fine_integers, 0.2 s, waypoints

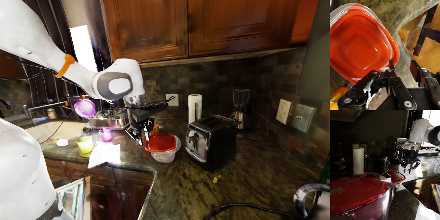R 373 43 143, 9 2 -100, -97 -20 -9, 35. Camera 222 -421 426, 48 83 -29, 85 -52 -7
37297,4272,14329,-23824,19339,-878,3466

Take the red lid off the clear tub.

37699,4146,13884,-23929,19041,-1025,3465
